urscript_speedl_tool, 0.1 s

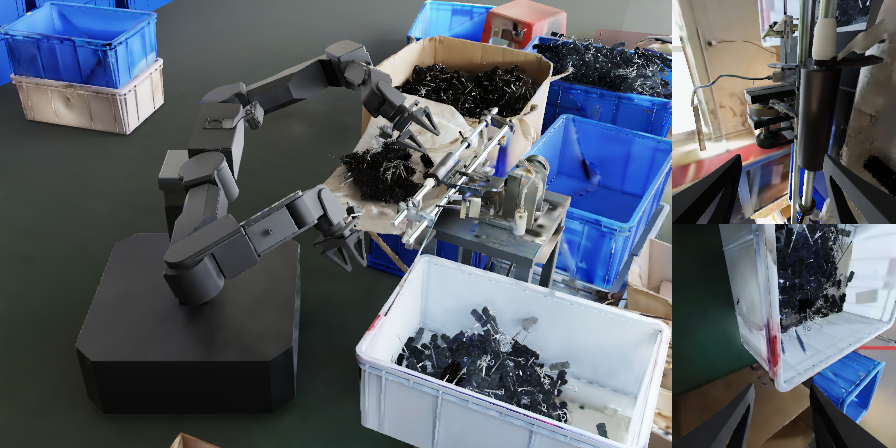R 43 1055 1383, 52 80 -29, 69 -60 -40, 45. L 231 914 1704, 75 50 -42, -43 86 26, 64. Base. Camera 1095, 0 56 83, 100 0 0

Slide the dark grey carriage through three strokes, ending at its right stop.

halt
